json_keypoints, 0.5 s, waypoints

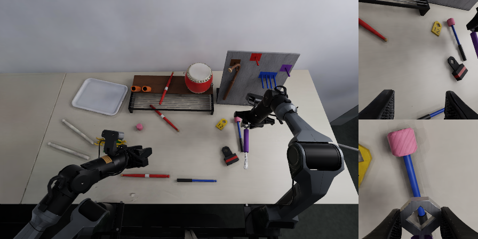R 366 -279 84, 2 13 -99, -15 -98 -13, 33. L 191 134 249, 53 -58 -61, -32 -81 49, 40. Camera 0 0 850, 45 3 -89, 2 -100 -2
{"right": {"points": [363.6, -294.5, 203.3, 369.5, -252.8, 87.9, 361.6, -304.5, 80.9]}, "left": {"points": [127.3, 203.9, 322.8, 181.6, 109.6, 263.9, 200.7, 158.2, 234.3]}}

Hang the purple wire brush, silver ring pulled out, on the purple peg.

{"right": {"points": [330.2, -198.4, 238.7, 333.0, -144.7, 130.9, 331.2, -163.2, 123.5]}, "left": {"points": [147.7, 187.6, 324.8, 179.8, 83.1, 265.8, 180.6, 128.4, 220.7]}}
